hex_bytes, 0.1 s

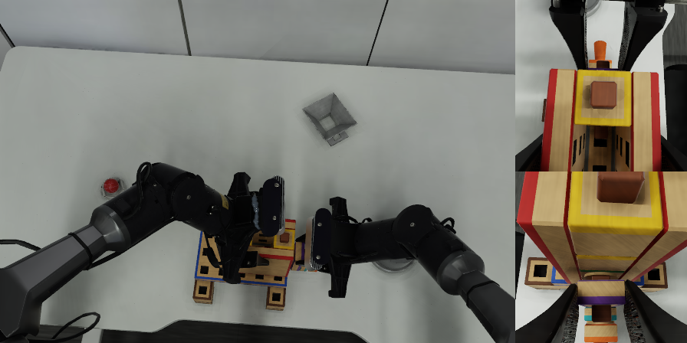R 77 817 215, -64 76 9, 6 -7 100, 31. L 6 767 221, 50 86 -4, -8 1 -100, 63. Camera 943, 0 92 40, 100 0 0

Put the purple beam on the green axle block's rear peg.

81A7FF80780581480DFFF80680280D800800800C5C
